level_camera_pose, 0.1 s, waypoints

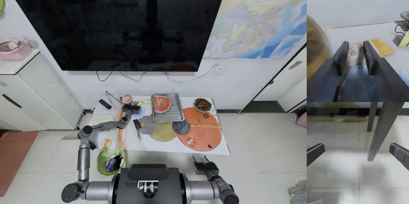R 387 1117 298, 1 63 78, 100 -1 0, 92. L -174 991 789, 19 40 90, 98 -1 -20, 21. Camera 1027, 0 78 63, 100 0 0
R597779325501563578600499500092 L456748447519540590598499480021

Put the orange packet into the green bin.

L460747446514541590599499485036
